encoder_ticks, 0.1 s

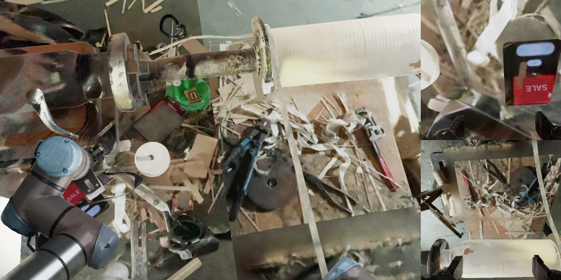R joints 44 -128 110 -94 -70 -41, 372 -463 442, 50 -1 -87, 2 100 0, 88. L joints 53 -86 129 -140 -78 -68, 471 278 89, 23 10 -97, -53 85 -4, 87. Camera 123 -5 1153, 34 -4 -94, -11 -99 0
2547,596,3296,977,1256,1586,88,2646,1071,3516,454,1159,1270,87

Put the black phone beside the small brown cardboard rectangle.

2547,596,3296,977,1256,1586,88,2681,1092,3555,394,1150,1346,88
